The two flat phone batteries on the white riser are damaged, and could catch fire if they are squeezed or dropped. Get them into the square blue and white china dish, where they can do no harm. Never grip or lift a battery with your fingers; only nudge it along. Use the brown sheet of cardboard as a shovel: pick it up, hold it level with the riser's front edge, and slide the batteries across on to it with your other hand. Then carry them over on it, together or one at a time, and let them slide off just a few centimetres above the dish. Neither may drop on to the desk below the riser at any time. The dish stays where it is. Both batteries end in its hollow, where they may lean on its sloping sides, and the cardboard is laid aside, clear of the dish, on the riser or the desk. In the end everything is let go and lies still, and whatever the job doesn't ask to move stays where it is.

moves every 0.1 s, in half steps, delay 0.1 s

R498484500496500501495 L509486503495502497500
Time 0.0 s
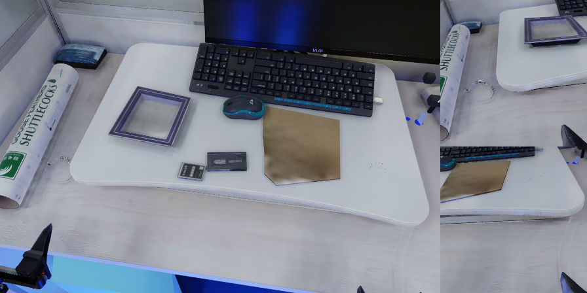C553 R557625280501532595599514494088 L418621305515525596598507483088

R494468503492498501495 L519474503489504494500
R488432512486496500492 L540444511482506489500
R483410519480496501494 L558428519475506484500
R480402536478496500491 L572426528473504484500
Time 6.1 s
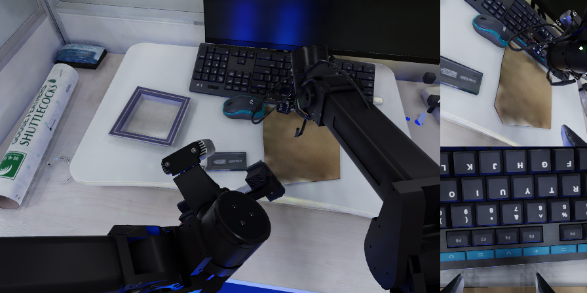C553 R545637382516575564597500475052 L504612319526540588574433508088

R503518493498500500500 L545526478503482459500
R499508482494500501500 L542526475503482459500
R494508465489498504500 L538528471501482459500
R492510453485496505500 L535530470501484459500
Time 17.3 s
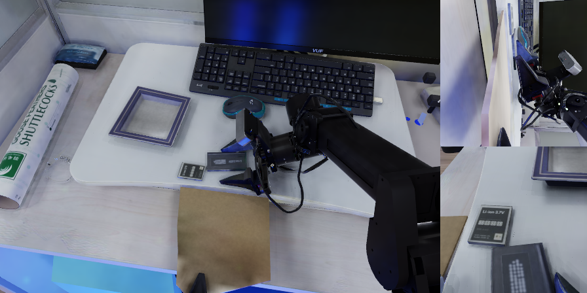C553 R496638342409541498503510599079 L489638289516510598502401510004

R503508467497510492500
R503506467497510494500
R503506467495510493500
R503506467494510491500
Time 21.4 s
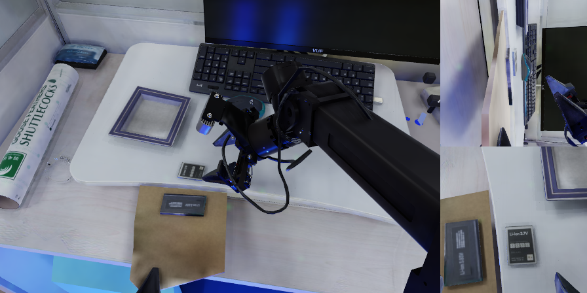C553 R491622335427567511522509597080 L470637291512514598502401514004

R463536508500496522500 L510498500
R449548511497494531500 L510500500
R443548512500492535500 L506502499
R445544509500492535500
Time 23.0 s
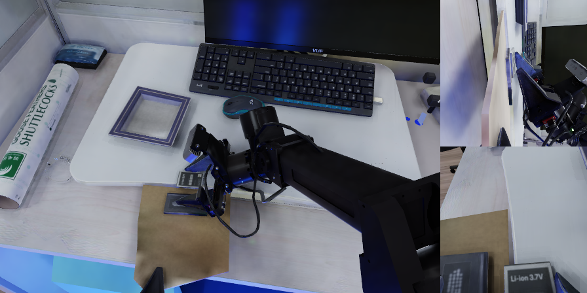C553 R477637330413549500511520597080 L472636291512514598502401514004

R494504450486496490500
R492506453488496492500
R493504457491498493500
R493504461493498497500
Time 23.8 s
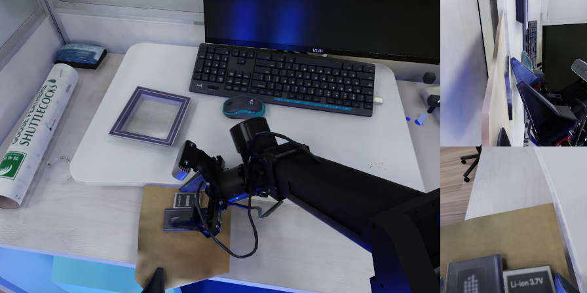C553 R476637319416553494510527596080 L472636291513514598502401514004

R534444510505504503500
R555450515509506505500
R555464513507506503500
R556468507507506505500
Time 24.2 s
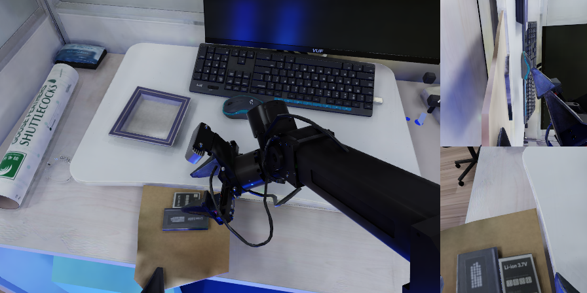C553 R483628323415553500514523596080 L472636291512514598502401514004

R557468502507504507500
R564464505509504507500
R568464505509506507500
R567464499509506507500
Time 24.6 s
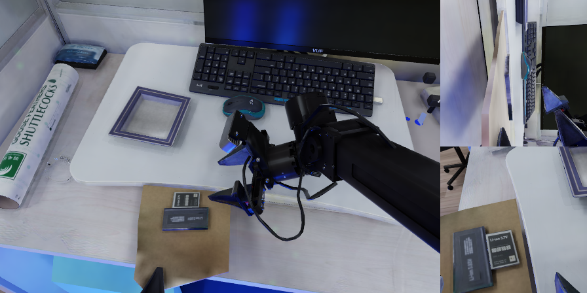C553 R495622326414551508520518596080 L472636291512514598502401514004

R564464497509506507500
R566464495511506506500
R565466491511506506500
R565466489511508504500
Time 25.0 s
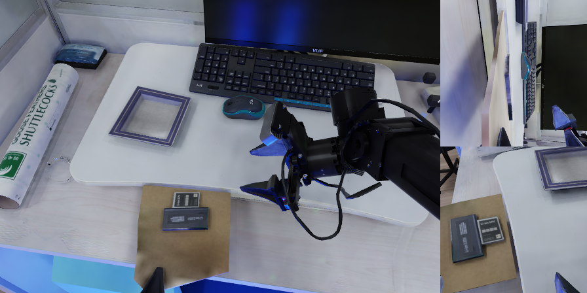C553 R509616326414548517526512596080 L472636291512514598502401514004

R561468488511508504500
R550472485511506504500
R538478485509502505500
R530482487507502503500
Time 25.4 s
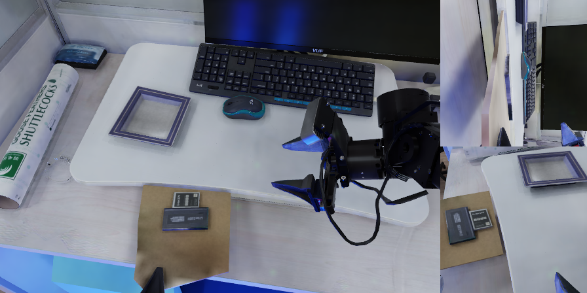C553 R521611325415546526532505595080 L472636291512514598502401514004

R524484488505502503500
R515486491
R509490490503498504500
R509490490503498504500
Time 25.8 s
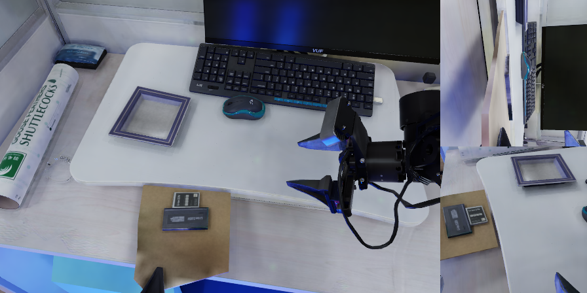C553 R526609325416545529534503594080 L472636291512514598502401514004

R510488490505500503500
R510488490
R510490490503500504500
R509490490
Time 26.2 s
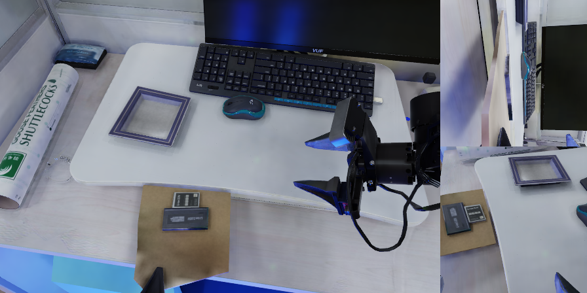C553 R528608324416545532536501593080 L472636291512514598502401514004

R503492491
R499494492
R497494494
R495494495
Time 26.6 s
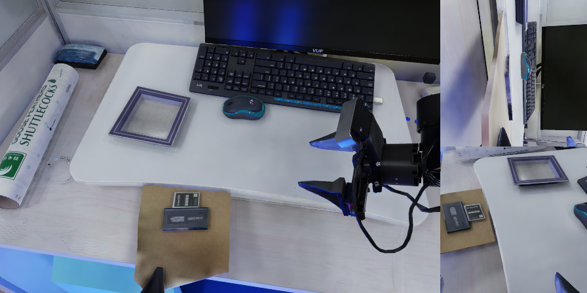C553 R530608324416544532536501593080 L472636291512514598502401514004

R495494495
R497494494
R497494496
R498496498
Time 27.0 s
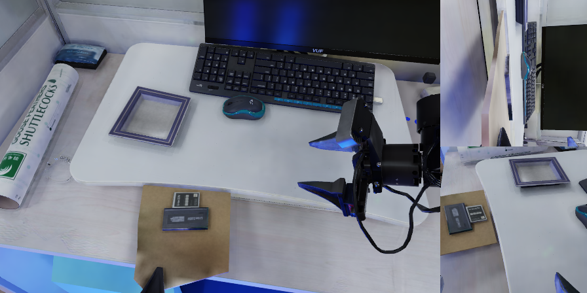C553 R529607323416544531535501594080 L472636291512514598502401514004

hold
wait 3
L496494501
L494486499
L481476505
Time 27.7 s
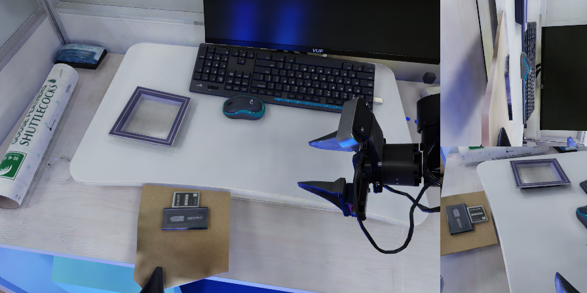C553 R529607323415543531535501594080 L472636291512514598501401514004

L469470509502502502497
L457470523505506503497
L453470534504510501497
L468476528504510499497
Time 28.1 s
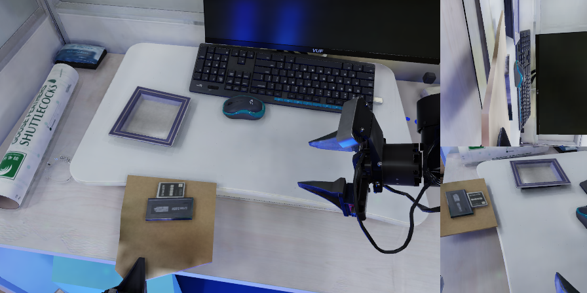C553 R529607323415543531535501594080 L464631294512512599503401512004

L475482533502512498497
L471486545500514500497
L471486545502512500497
L478488548500514500497
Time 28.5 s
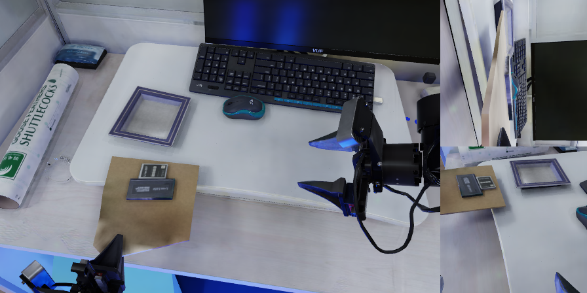C553 R529607323415543531535501594080 L455628302514512598503401512004

L477488555500516498497
L480492552498516500497
L482496552496516503497
L483494554496516503497
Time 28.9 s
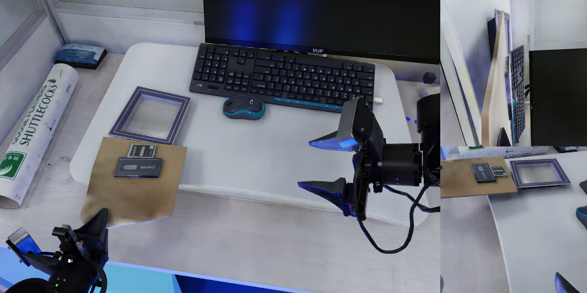C553 R529607323415543531535501594080 L448626313518512598503401512004

L482494552498516500497
L498496527498514500497
L504494522500512500497
L498492525500510500497
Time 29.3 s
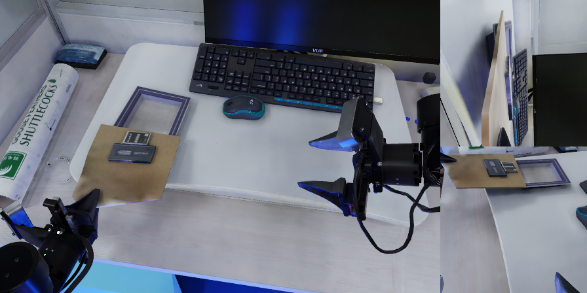C553 R529607323415543531535501594080 L443625321522515596504401515004

L493490530502510498497
L498492523500510498497
L503492518502510498497
L504494511502508500497
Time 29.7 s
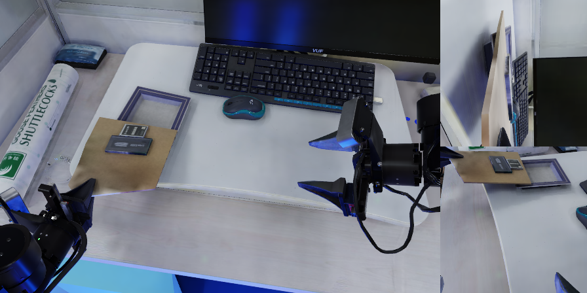C553 R529607323415543531535501594080 L440625326523516596504401516004

L504492511502508500497
L504488513502508498497
L504490513502508498497
L504490513502508498497
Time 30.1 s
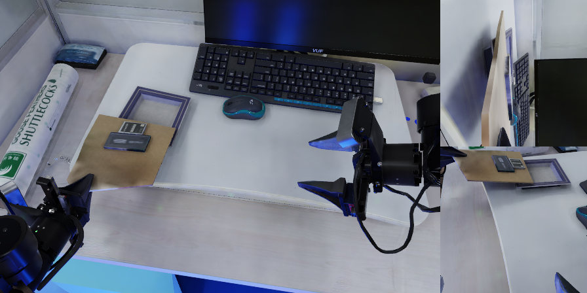C553 R529607323415543531535501594080 L439625329524517596505401517004

L508490509504508499497
L509492503504506499497
L510492500504506497497
L510488500504506497497
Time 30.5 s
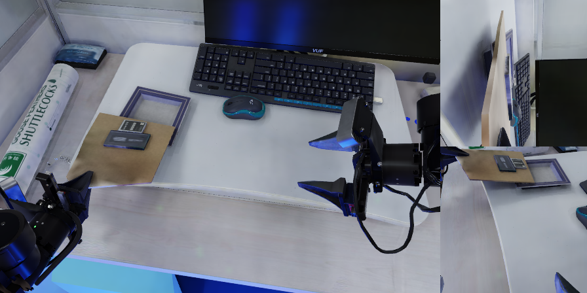C553 R529607323415543531535501594080 L438625330525518595505402517004

L510490500504506497497
L510490500504506497497
L506490501
L504494501
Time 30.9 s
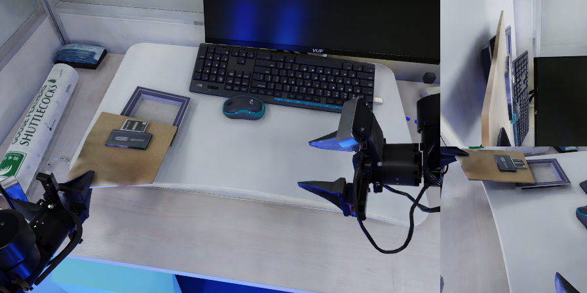C553 R529607323415543531535501594080 L439625330527517595505401516004

L502496500
hold
hold
hold
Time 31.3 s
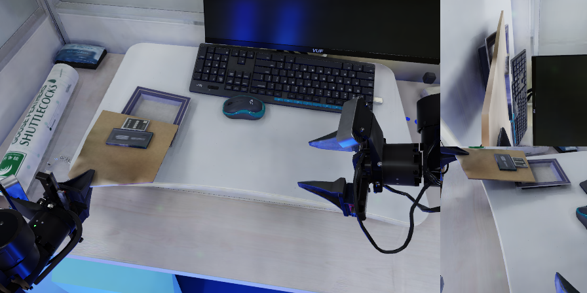C553 R529607323415543531535501594080 L439624330528516595504401515004

hold
L501496506498500500497
L502494512494500501497
L504492524489500504497
L505494532481500505497
L505492532475500506497
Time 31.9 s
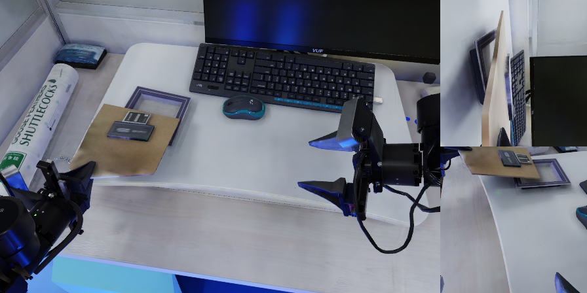C553 R529607323415543531535501594080 L440621334528518594505402518004

L505494530473500507497
L504492522469500507497
L501488516467500508497
L499486508471500507497
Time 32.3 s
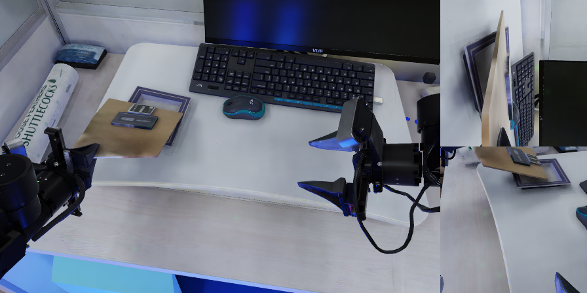C553 R529607323415543531535501594080 L441616340527532591509405531004

L499492504473498507497
L500498498479498506497
L497500492483500505497
L495494485481500505497
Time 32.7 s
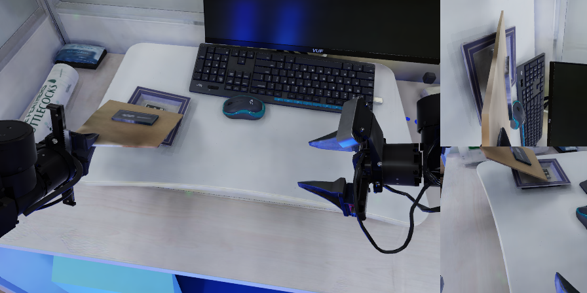C553 R529607323415543531535501594080 L442613341526545586512411543004

L493486481479498506497
L493482485477498506497
L496486490475500506497
L500488500473500507497
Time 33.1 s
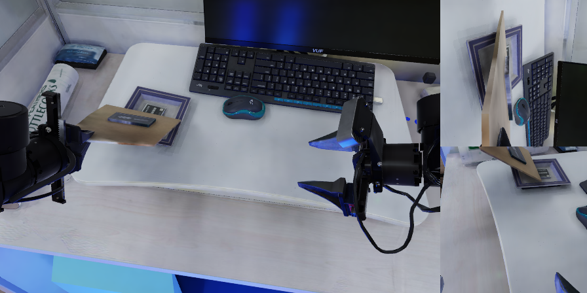C553 R529607323415543531535501594080 L441608339524554581514416552004

L501492508471498507497
L500494510471498507497
L498492511473498507497
L500492510473500507497
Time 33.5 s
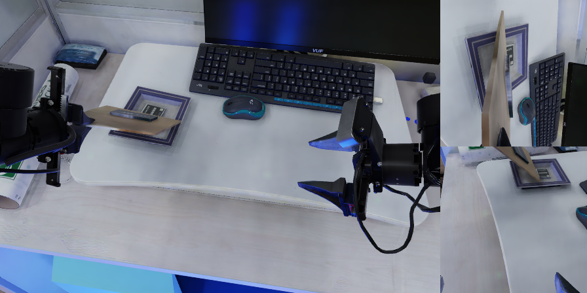C553 R529607323415543531535501594080 L442604342523566572517425563004

L500490510473500509497
L499494508475498508497
L499498504477498506497
L495506495481498505497
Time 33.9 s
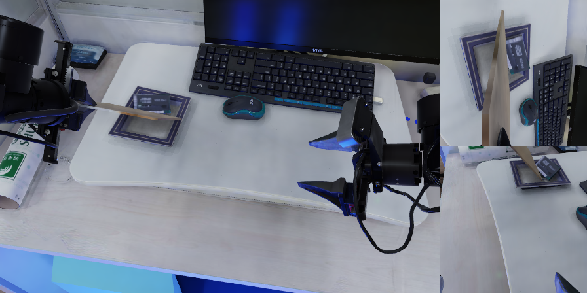C553 R529607323415543531535501594080 L444599346521574564519433572004

L494508491485498505497
L493510483490498504497
L490512477492498503497
L489512473494498503497
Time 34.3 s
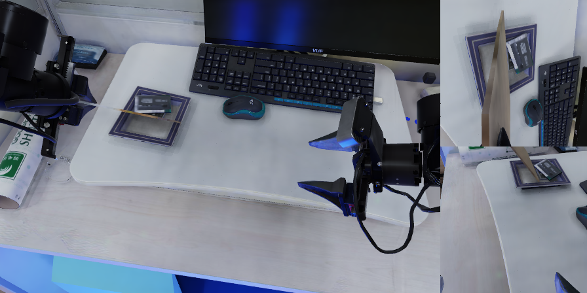C553 R529607323415543531535501594080 L443599346519578560520437575004

L489508473
L492508475
L490508477
L490508479494498503497
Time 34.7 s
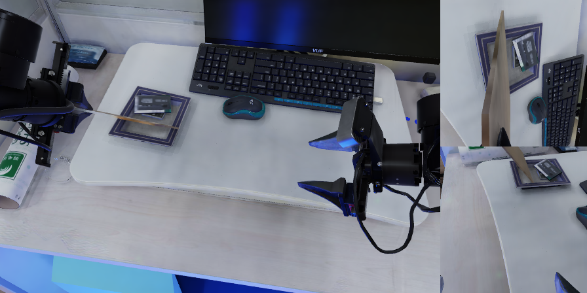C553 R529607323415543531535501594080 L443599343520578560520437575004

L491508481494498503497
L491510483494498503497
L492510487494498503497
L494510489494498503497
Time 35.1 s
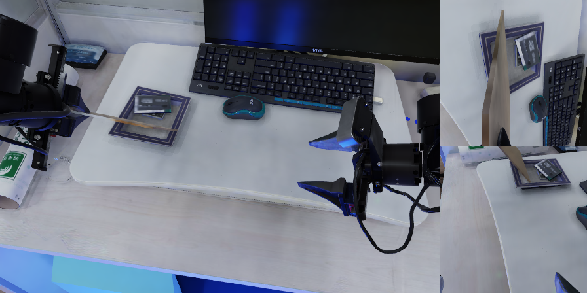C553 R529607323415543531535501594080 L442599341520578560520437575004

L494510491494498503497
L494510491494498503497
L494510491494498503497
L495508493
L497504496
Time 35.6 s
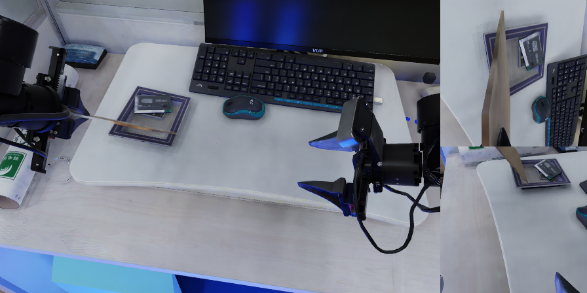C553 R529607323415543531535501594080 L442600340519579558520439576004

hold
hold
hold
hold
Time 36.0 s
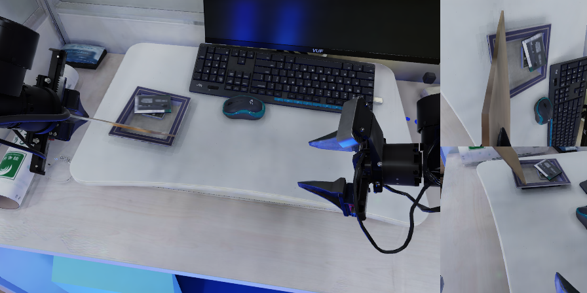C553 R529607323415543531535501594080 L442600340518580558520439577004

L500492510
L501486520502500500497
L506482546504500499497
L509482563504502499497
L506490546
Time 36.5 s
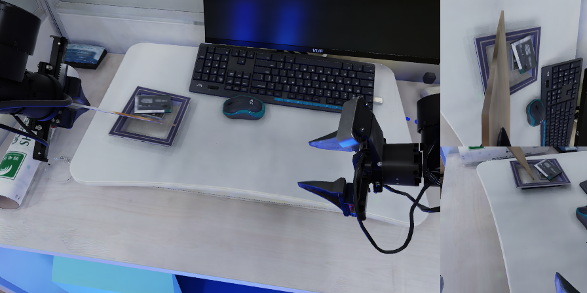C553 R529607323415543531535501594080 L442597346518578559519438576004

L508498545502502500497
L512500561504502499497
L511502563
L511504565
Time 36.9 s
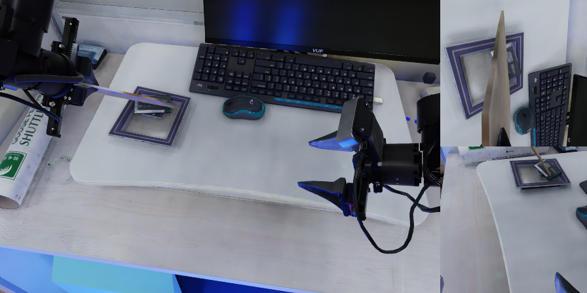C553 R529607323415543531535501594080 L443597356518578560519437575004

L512502571504502497497
L508504549
L507514527
L506518521
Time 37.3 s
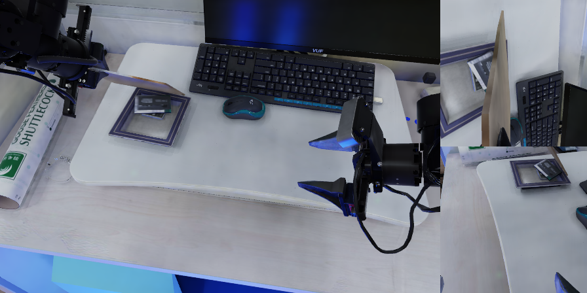C553 R529607323415543531535501594080 L445599366518577561519436575004

L505520517
L504516511
L502510498
L500506488
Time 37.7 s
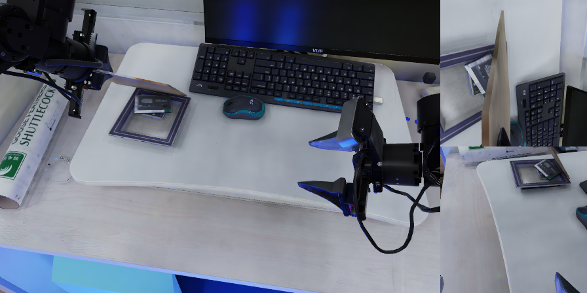C553 R529607323415543531535501594080 L445602368518577561519436575004

L500502478
L502502473
L505502473
L507502472
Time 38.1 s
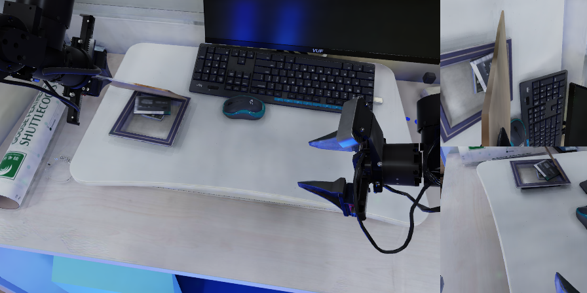C553 R529607323415543531535501594080 L445602365519576562519436574004

L509502470
L507502470
L507502472
L507500472
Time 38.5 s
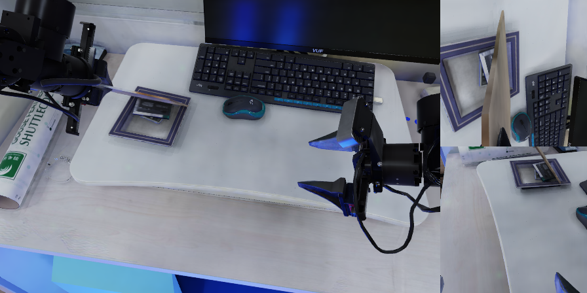C553 R529607323415543531535501594080 L447602360519576562520436574004

L509500472
L509500472
L508490474504500497497
L506480475506500497497
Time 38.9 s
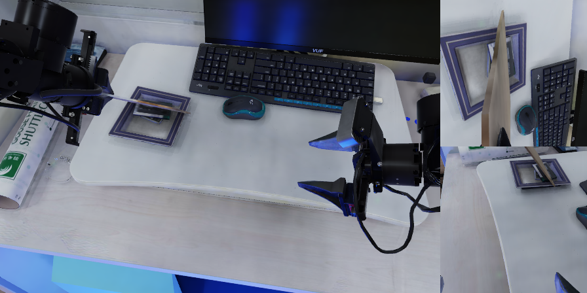C553 R529607323415543531535501594080 L448602354519577561520436574004

L505476481508500499497
L504478487508500499497
L503488495
L500494500
